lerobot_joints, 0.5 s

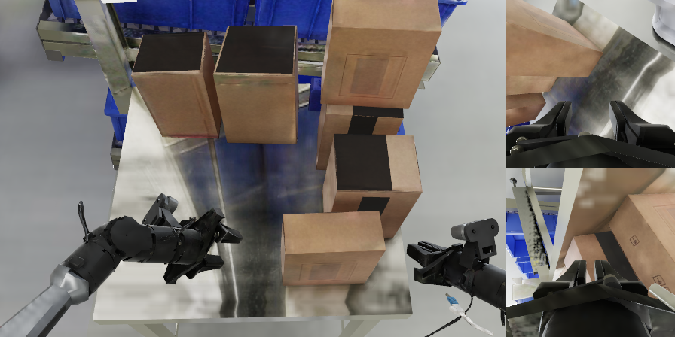R joints -36 70 -25 65 56 -88, 251 -277 84, 61 51 -61, -32 86 39, 10. L joints -24 79 -47 -47 44 -31, 242 72 111, 20 -64 -75, -52 57 -63, 46. Camera -33 -7 881, 50 4 -87, 1 -100 -3
{"right_j1.pos": -35.8, "right_j2.pos": 70.1, "right_j3.pos": -24.6, "right_j4.pos": 65.4, "right_j5.pos": 55.9, "right_j6.pos": -88.1, "right_grip.pos": 13, "left_j1.pos": -24.2, "left_j2.pos": 79.4, "left_j3.pos": -47.4, "left_j4.pos": -47.4, "left_j5.pos": 43.5, "left_j6.pos": -31.0, "left_grip.pos": 60}

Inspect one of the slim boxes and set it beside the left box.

{"right_j1.pos": -37.2, "right_j2.pos": 73.8, "right_j3.pos": -23.4, "right_j4.pos": 73.7, "right_j5.pos": 66.6, "right_j6.pos": -94.0, "right_grip.pos": 13, "left_j1.pos": -26.4, "left_j2.pos": 81.3, "left_j3.pos": -50.2, "left_j4.pos": -51.0, "left_j5.pos": 47.9, "left_j6.pos": -34.5, "left_grip.pos": 59}
